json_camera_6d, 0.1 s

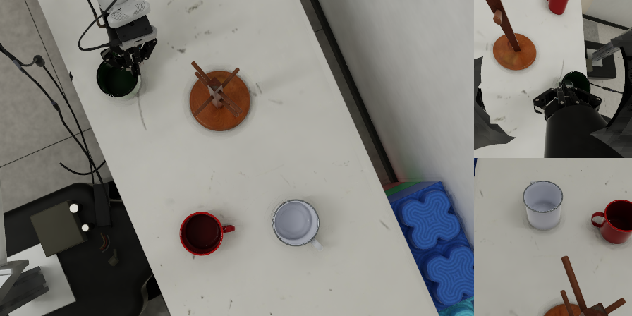R -238 -205 1424, 4 57 82, -89 39 -22, 9. Camera 1493, 0 -4 -100
{"arm": {"position": [-0.238, -0.205, 1.424], "rotation": [0.446, 0.723, -0.528, -0.894, 0.388, -0.223], "gripper": 0.009}}

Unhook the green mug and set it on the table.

{"arm": {"position": [-0.238, -0.205, 1.428], "rotation": [0.445, 0.722, -0.529, -0.894, 0.388, -0.222], "gripper": 0.000}}
